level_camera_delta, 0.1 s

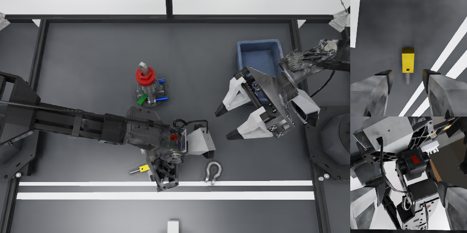R 97 478 129, -75 50 -44, 22 -45 -87, 57. L -70 661 69, -32 94 -11, 31 0 -95, 32. Camera 704, -1 96 29, 100 1 0

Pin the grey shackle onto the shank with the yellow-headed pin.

R500500500500500500501 L490523499500500503499
